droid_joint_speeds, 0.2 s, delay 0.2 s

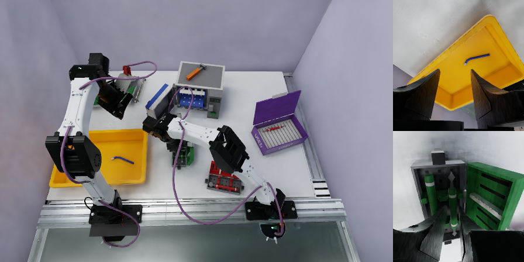R joints 58 139 120 -72 24 56, 271 52 27, 33 -23 -91, 0 -97 25, 18. L joints 1 101 104 -79 11 39, 349 297 206, 24 -19 -95, -64 -77 -1, 50. Camera -168 7 956, 49 -2 -87, -3 -100 1

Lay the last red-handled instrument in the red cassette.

[-0.03, -0.48, -0.05, -0.04, -0.01, 0.08, 0.79, 0.00, 0.00, 0.00, 0.00, 0.00, 0.00, 0.39]
